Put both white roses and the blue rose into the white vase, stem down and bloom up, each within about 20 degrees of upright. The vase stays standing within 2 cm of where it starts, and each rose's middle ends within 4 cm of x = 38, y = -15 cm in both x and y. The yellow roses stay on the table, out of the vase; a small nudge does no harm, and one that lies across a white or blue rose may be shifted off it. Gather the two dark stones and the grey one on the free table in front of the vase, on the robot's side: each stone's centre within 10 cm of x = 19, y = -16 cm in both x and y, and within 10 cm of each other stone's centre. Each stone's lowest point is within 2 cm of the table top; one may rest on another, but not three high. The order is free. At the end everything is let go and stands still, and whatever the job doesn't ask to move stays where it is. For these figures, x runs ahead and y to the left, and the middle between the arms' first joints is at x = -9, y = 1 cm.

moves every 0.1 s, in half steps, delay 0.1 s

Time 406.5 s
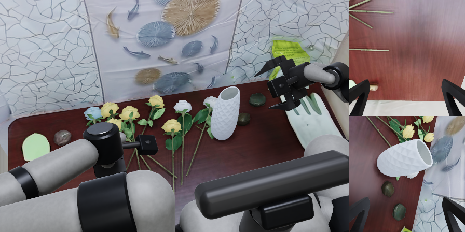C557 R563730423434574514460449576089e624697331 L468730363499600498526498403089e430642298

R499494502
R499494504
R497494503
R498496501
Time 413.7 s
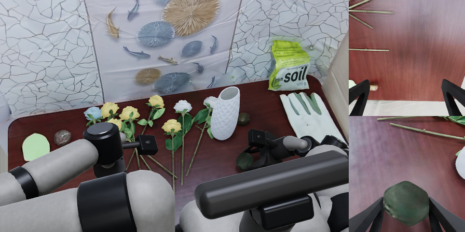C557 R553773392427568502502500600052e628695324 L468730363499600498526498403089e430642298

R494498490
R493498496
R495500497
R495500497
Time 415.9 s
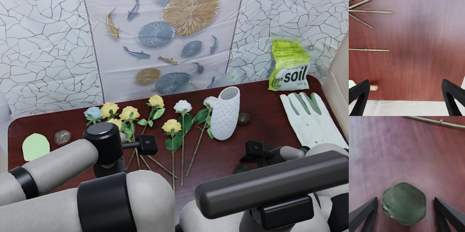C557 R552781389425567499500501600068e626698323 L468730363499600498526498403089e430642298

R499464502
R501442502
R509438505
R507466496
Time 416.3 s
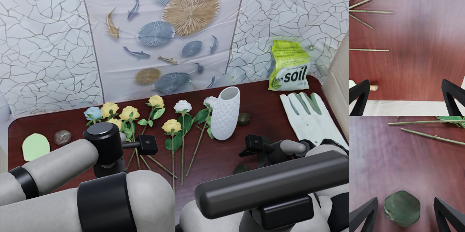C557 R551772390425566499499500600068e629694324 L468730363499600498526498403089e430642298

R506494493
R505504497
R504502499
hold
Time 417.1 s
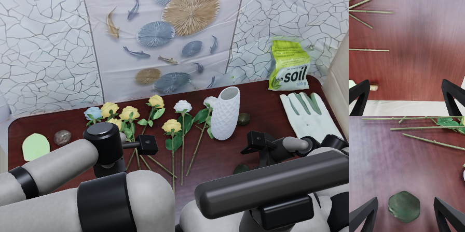C557 R552769389425567499499500600068e631690325 L468730363499600498526498403089e430642298

R507502514501502498500e498504501
R522504549505506497500e488516507
R539506593507510496500e475532516
R543500625509510496500e458544532
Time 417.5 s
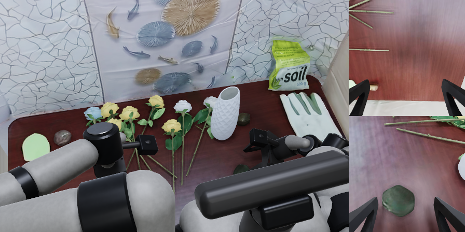C557 R555771394427568502503500600068e629692326 L468730363499600498526498403089e430642298

R533494637509510498500e444550545
R513492630503506503500e434548559
R488488613498502506500e428540568
R467484591498500508500e430528566
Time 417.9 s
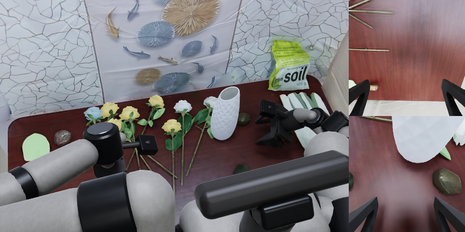C557 R564772419429570508510499599068e620700334 L468730363499600498526498403089e430642298

R457482567498496508500e441516557
R463488536497494505500e459508539
R477494515e481504518
R489498501
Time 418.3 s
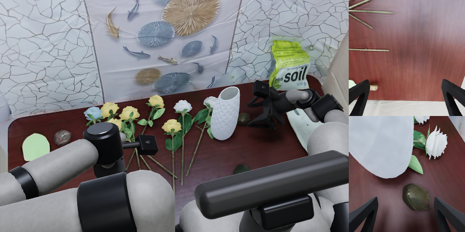C557 R559769431426567507510501599068e610703343 L468730363499600498526498403089e430642298

R497504497
R495504497
R495504497
R495502497
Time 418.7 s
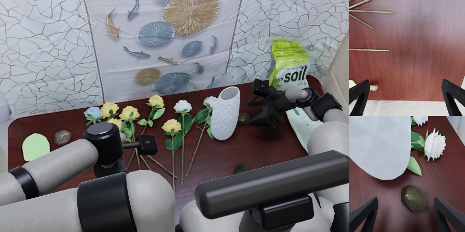C557 R559769431426567506510502599068e610703344 L468730363499600498526498403089e430642298

R494500498
hold
hold
hold
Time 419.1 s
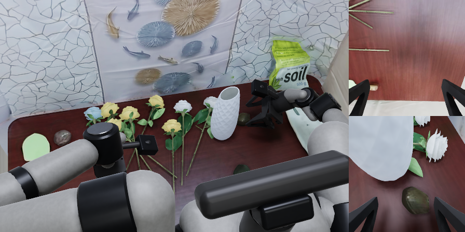C557 R558770431426567506509501600068e609704345 L468730363499600498526498403089e430642298

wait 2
R494526515502500501495
R486550529502500501495
R482538522
R480526513
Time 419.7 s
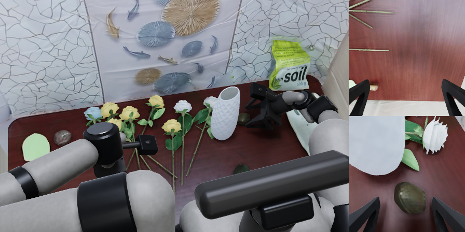C557 R558777433427568506509502600064e604704349 L468730363499600498526498403089e430642298

R493530511
R501528504499502502495
R499506504499502502495
R501500502500502500490
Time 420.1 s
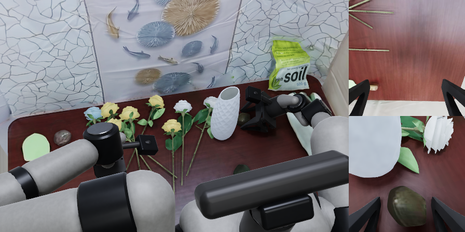C557 R556781435426567505508501600060e597704353 L468730363499600498526498403089e430642298

R501500502500502500490
R503500503500502500490
R503498503500502500490
R501500502500500500490
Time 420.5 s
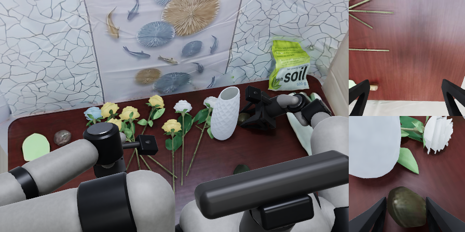C557 R556781435425566505508501600046e597704353 L468730363499600498526498403089e430642298

R501500502500500500490
R502500501500500500495
R502502499500502500495
R520488503500500500495
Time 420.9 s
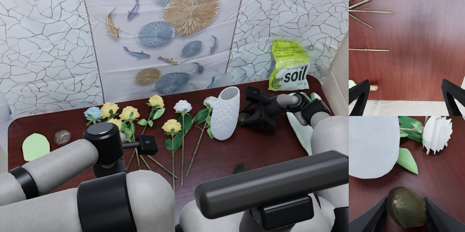C557 R556781435425566505508501600044e597704353 L468730363499600498526498403089e430642298

R533478507500500500505
R537480510
R530480510
R521484506
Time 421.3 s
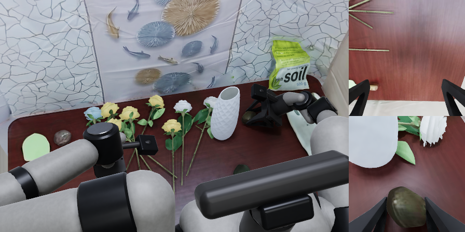C557 R560780435426567505508501600044e599703353 L468730363499600498526498403089e430642298

R523482506
R523484506
R517486505
R513488506
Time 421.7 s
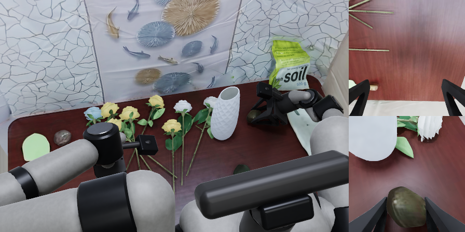C557 R564778435426567505508502600044e601703353 L468730363499600498526498403089e430642298

R511488505
R511488505
R513488506
R513488506
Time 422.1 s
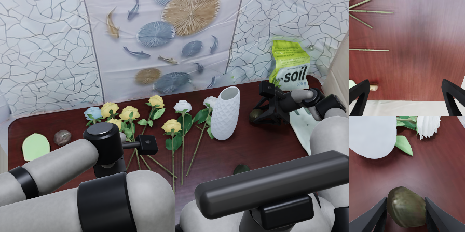C557 R566777436426567504508502600044e601702353 L468730363499600498526498403089e430642298

R509490505
R505490505
R503492505
R503492503
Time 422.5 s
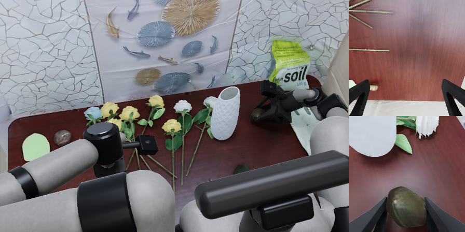C557 R567777436426567504508502600044e602702353 L468730363499600498526498403089e430642298

R503492503
R503494503
R501496502
hold
hold
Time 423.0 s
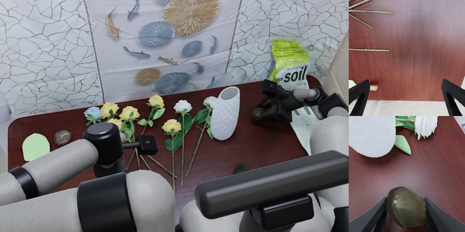C557 R567776436426567505508502600044e602702353 L468730363499600498526498403089e430642298

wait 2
R499498498502496499500e502498501
R491494489505486495500e510490503
R478490473510472492500e522478504
R467488454513458491500e529466506
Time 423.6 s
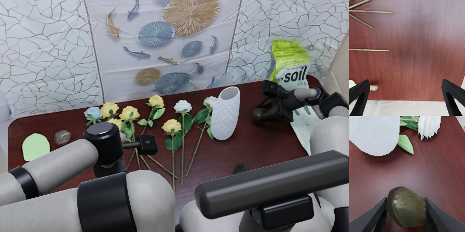C557 R566775434427568502502500600044e604700353 L468730363499600498526498403089e430642298

R472490434513452491500e536458506
R485494411510448492500e543448503
R498500385504448493500e546444500
R513502369497452495500e547440496
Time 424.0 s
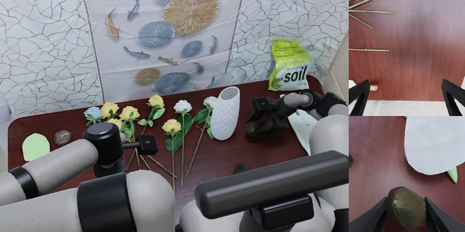C557 R560774418433572481467494594044e611692354 L468730363499600498526498403089e430642298

R527498362494458500500e543440493
R538494365489464501500e538442490
R541490380489472503500e532450490
R531486409491482504500e523460490
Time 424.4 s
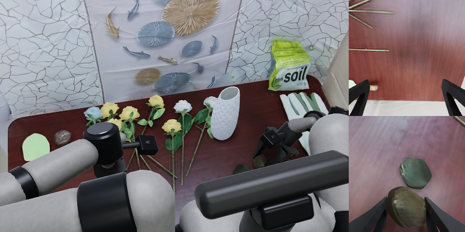C557 R565774389442569457440499580044e618682352 L468730363499600498526498403089e430642298

R519488445493492502500e514474493
R506494479e507488498
R497496497
R494498500
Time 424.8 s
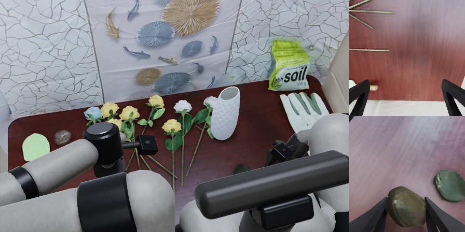C557 R569773379444567451436502577044e621677351 L468730363499600498526498403089e430642298

R494498498
R496500499
R496500499
R497500497
R497500497
hold
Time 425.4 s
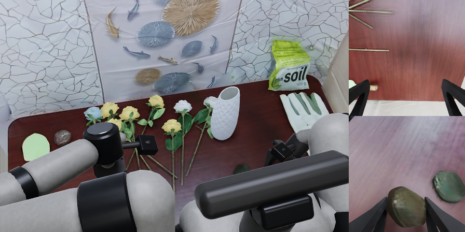C557 R569772379443567451436501577044e621677351 L468730363499600498526498403089e430642298

hold
hold
R500510500
R500520500
R500530500
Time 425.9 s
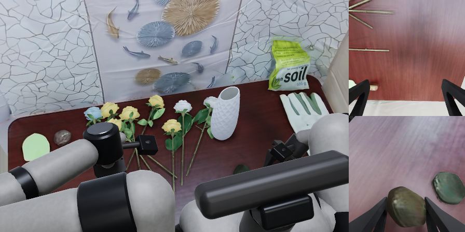C557 R569773379443566451436501577044e621678351 L468730363499600498526498403089e430642298

R498536499
R499540496
R499540496
R499526496501498498514
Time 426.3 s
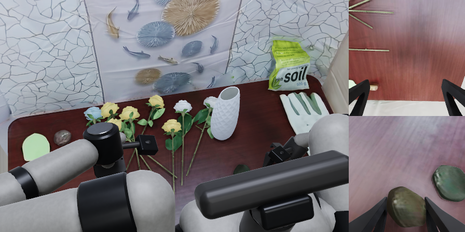C557 R568778380442566452437500577044e618682352 L468730363499600498526498403089e430642298

R499512496501498498514
R503504497501498498510
R502504499
R502504499
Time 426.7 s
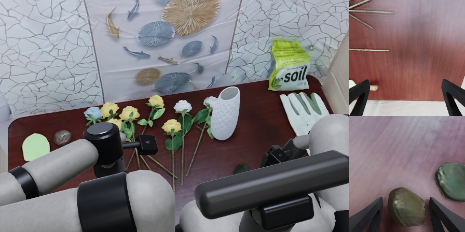C557 R568780380443567452436500577057e617684352 L468730363499600498526498403089e430642298

R502504499
R502504499
R502482499
R500460500
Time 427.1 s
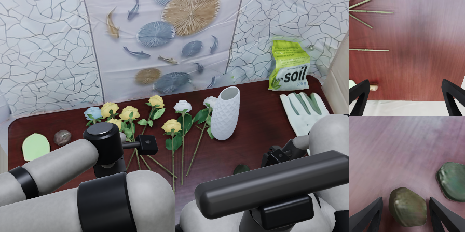C557 R568780380443567452435500576057e618683352 L468730363499600498526498403089e430642298

R504440499498500499495
R510428509501502498495
R508452508501502498490
R507482504500502500490
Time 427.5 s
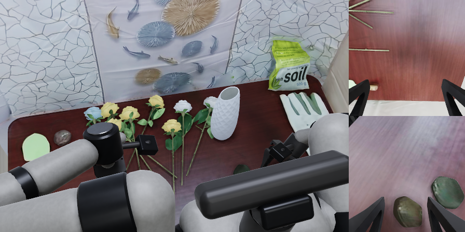C557 R568769379444567451434500575051e622676351 L468730363499600498526498403089e430642298

R504498501498502499490
R502502499498502499490
R501500498498502499491
R501500498498502499495
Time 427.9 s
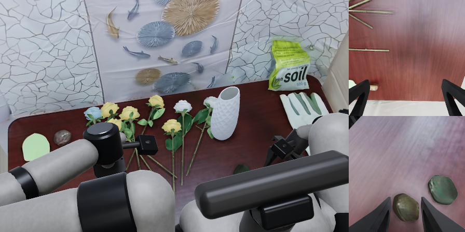C557 R568768380444567452435500576035e622673351 L468730363499600498526498403089e430642298

hold
hold
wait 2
R495504497501498498500e498502501
R484512490500490492500e492504506
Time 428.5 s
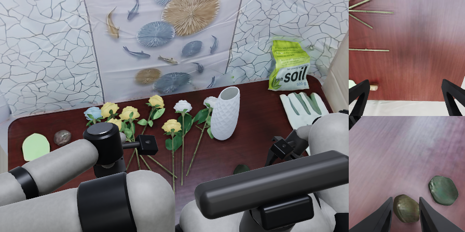C557 R568768380444567451435501576032e622674351 L468730363499600498526498403089e430642298

R468526479502480484500e484508512
R445532475506468479500e476514518
R430532481513460475500e468516525
R425528492522458471500e461514529
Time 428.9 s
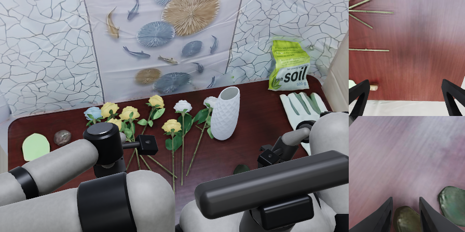C557 R563775375460574446426510567032e619675353 L468730363499600498526498403089e430642298

R421520510531458469500e456512532
R413508530541460472500e452510533
R402490548550462476500e449506534
R393472558555468482500e449502534
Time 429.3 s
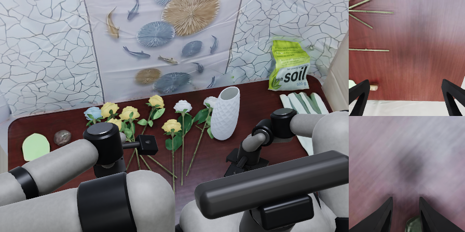C557 R549779377493590458414515548032e611677359 L468730363499600498526498403089e430642298

R388456563556474490500e450500530
R393444560552478498500e455496527
R405442547545484502500e461494523
R424450535534490503500e469496516
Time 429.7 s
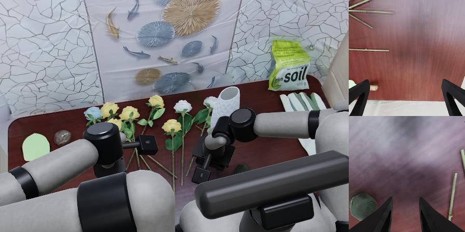C557 R529772387504600492407507537032e603678364 L468730363499600498526498403089e430642298

R453466520522492502500e481498509
R478482511510496501500e491498504
R495494505
R499496504
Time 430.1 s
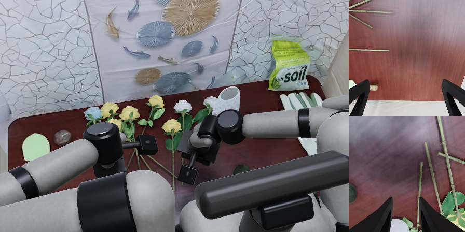C557 R521767391503600505406501534032e599677366 L468730363499600498526498403089e430642298

R497496503
R497496503
R497498503
R497498503
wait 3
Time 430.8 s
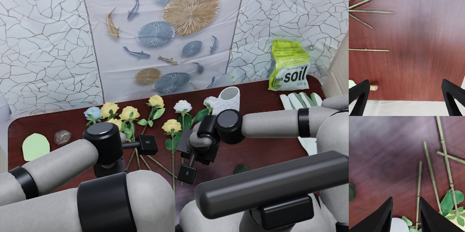C557 R521766391503600505406501534032e598677366 L468730363499600498526498403089e430642298

hold
R488522515
R477544533
R478536527
R481542516
R481558516
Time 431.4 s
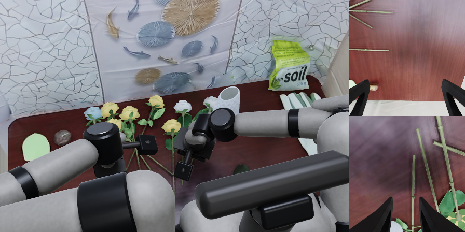C557 R518772396504600506406502534032e593681367 L468730363499600498526498403089e430642298

R490548514
R494530500
R492524500
R495516503501500502468
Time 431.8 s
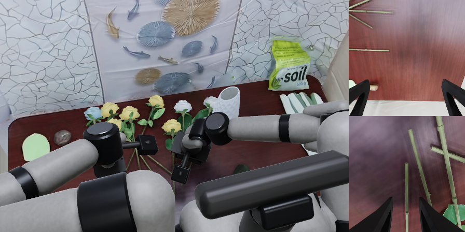C557 R517780398504600506406502534032e589685367 L468730363499600498526498403089e430642298

R501510498500500500468
R498502499499500502482
hold
hold
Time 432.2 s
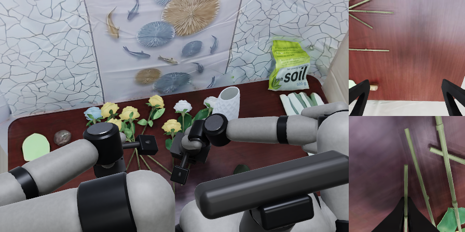C557 R516782398504600507406501534003e588686366 L468730363499600498526498403089e430642298

hold
R496490493511498497497
R495476488521494493497
R492464477528488489497
R495460482533488486497
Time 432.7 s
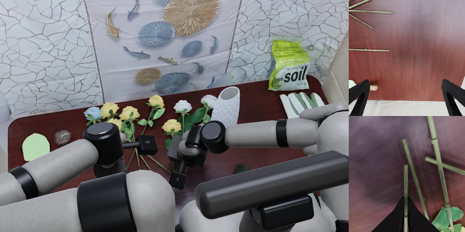C557 R515779396505599516405500531003e589686366 L468730363499600498526498403089e430642298

R505466495531482484497
R510476492524476482497
R514480495520474479497
R506480493520472479497
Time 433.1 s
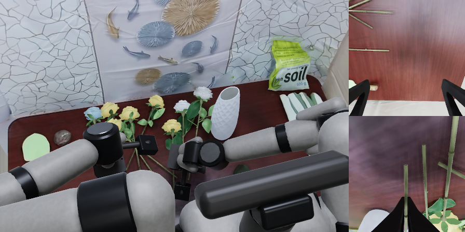C557 R517774393514593535402508518003e588682367 L468730363499600498526498403089e430642298

R505480491522472479497
R507482489522472479497
R507482489520472480497
R506480491520472480497
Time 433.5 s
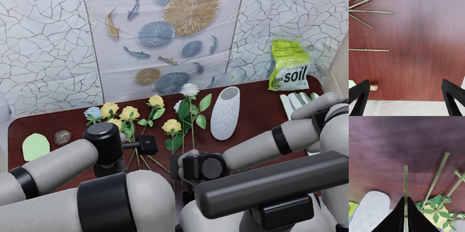C557 R519772391518584551402521501003e586679369 L468730363499600498526498403089e430642298

R506480491522472479497
R507482489522472479497
R502488494512482487497e481480509
R499492502503494495497e488484507
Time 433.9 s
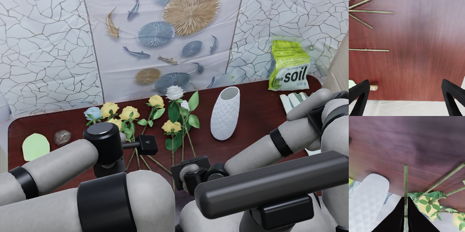C557 R520769389518574565407534487003e583676370 L468730363499600498526498403089e430642298

R496494507
R503500503
R506502502
R504500501
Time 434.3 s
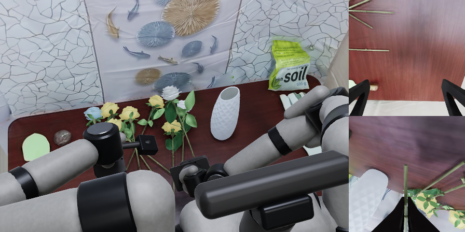C557 R520768389517573567408536485003e582675370 L468730363499600498526498403089e430642298

hold
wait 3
L502502507502504501500e501502504
L513506528504514499500e503508519
L528510557508528500500e506516539
